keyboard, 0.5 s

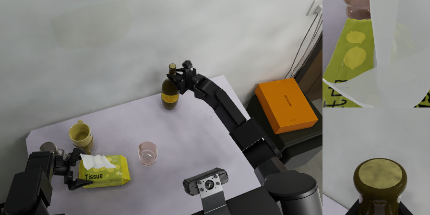R 66 965 788, -76 21 62, 63 0 78, 30. L -250 1122 429, 88 46 11, 15 -5 -99, 100. Camera 1188, 2 84 54, 100 -2 0

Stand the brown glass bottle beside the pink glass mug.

R> r6 x30 L> a39 r59 s4
